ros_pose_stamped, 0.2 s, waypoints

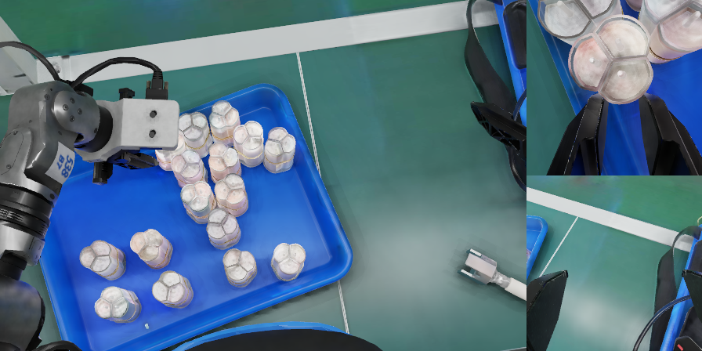R 297 -264 181, 72 35 -60, 40 -92 -5, 82. L 334 105 34, 0 -42 -91, -99 16 -7, 21. Camera 101 6 707, 27 -4 -96, -14 -99 0
right_pose: {position: {x: 0.2965, y: -0.2643, z: 0.1810}, orientation: {x: -0.877, y: -0.170, z: -0.434, w: 0.114}}
right_gripper: {position: 0.0818}
left_pose: {position: {x: 0.3342, y: 0.1047, z: 0.0339}, orientation: {x: 0.629, y: -0.748, z: 0.163, w: 0.137}}
left_gripper: {position: 0.0208}

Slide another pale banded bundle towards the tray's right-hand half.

right_pose: {position: {x: 0.2965, y: -0.2642, z: 0.1810}, orientation: {x: -0.877, y: -0.170, z: -0.434, w: 0.115}}
left_pose: {position: {x: 0.3339, y: 0.0933, z: 0.0310}, orientation: {x: 0.568, y: -0.794, z: 0.160, w: 0.143}}
left_gripper: {position: 0.0196}
